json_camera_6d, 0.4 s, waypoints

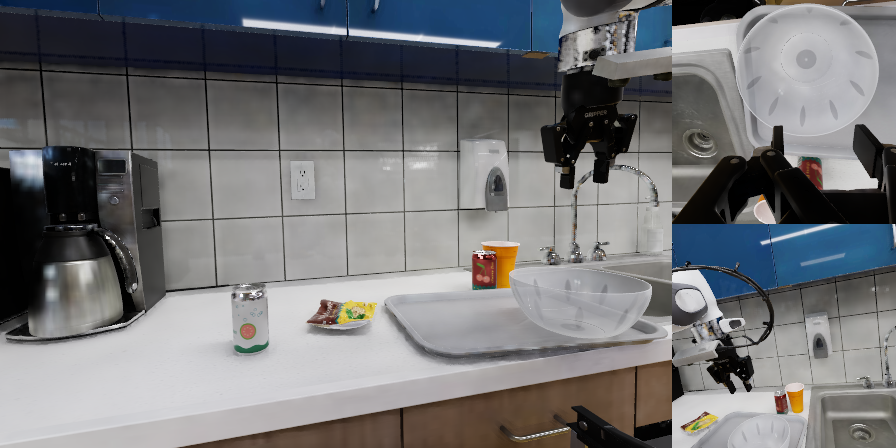R 400 -70 527, 14 95 29, -98 17 -9, 56. Camera 234, -3 -100 -6
{"arm": {"position": [0.400, -0.070, 0.527], "rotation": [0.130, 0.269, -0.954, -0.982, 0.170, -0.086], "gripper": 0.056}}

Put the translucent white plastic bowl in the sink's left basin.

{"arm": {"position": [0.312, 0.047, 0.558], "rotation": [0.101, 0.055, -0.993, -0.988, 0.126, -0.094], "gripper": 0.044}}
